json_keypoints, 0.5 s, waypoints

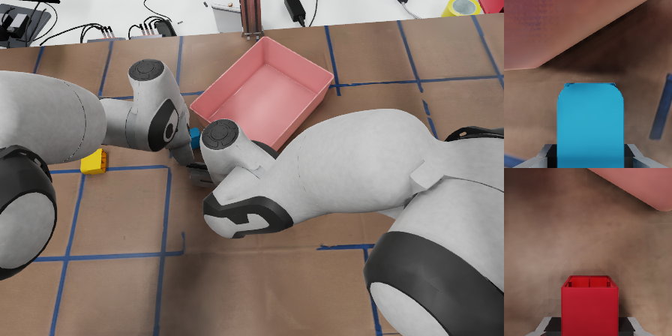R 468 65 22, 0 1 -100, -19 -98 -1, 30. L 614 204 39, 0 -1 -100, -96 -29 0, 30. Camera 170 -18 804, 42 4 -91, -2 -100 -6
{"right": {"points": [468.7, 63.4, 142.2, 472.9, 89.4, 22.5, 463.6, 40.5, 21.9]}, "left": {"points": [613.4, 204.6, 158.5, 589.5, 196.5, 38.5, 637.5, 211.2, 38.5]}}

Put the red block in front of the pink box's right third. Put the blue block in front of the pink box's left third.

{"right": {"points": [469.1, 63.0, 160.9, 474.7, 102.0, 40.9, 462.0, 24.3, 40.9]}, "left": {"points": [611.7, 204.9, 177.7, 573.9, 192.9, 57.7, 649.7, 215.4, 57.7]}}
